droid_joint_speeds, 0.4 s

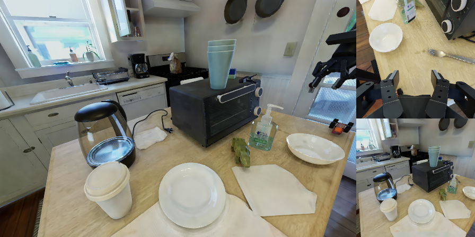R joints -244 -70 90 -83 -68 -133, 421 -349 190, 15 54 -83, 91 -41 -10, 54. Camera 379 412 351, 70 -54 -47, -63 -77 -7

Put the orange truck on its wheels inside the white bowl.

[-0.22, 0.44, -0.30, 0.28, -0.20, -0.73, 0.05]
